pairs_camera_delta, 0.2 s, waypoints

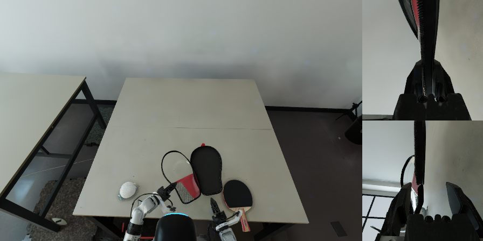R 153 400 911, -31 -68 66, 18 64 75, 51. L -32 325 941, 70 -37 61, -34 59 74, 12. Camera 1034, -1 -67 -74

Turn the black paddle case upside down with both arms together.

R: position x=-3 y=-6 z=-5 rotation rx=+1.2 ry=-0.3 rz=-0.4 grip=-1 | L: position x=+0 y=+0 z=+0 rotation rx=+0.0 ry=+0.0 rz=+0.0 grip=-12
